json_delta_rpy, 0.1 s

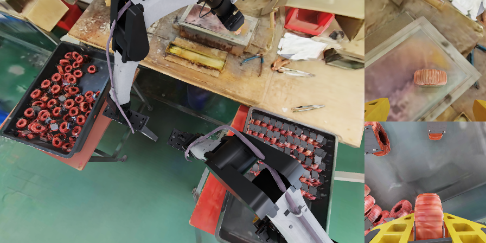R -138 -474 98, 2 1 -100, -91 42 -2, 19. L 507 -122 199, 52 -48 -71, -65 -76 3, 76. Camera -77 -168 654, 23 12 -96, 41 -91 -1

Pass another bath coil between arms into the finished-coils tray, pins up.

{"right": {"position": {"x": -2.6, "y": 0.8, "z": -17.1}, "rotation": {"roll": 0.0, "pitch": 0.1, "yaw": -0.5}, "grip": 0.00}, "left": {"position": {"x": -0.2, "y": 0.0, "z": 0.6}}}
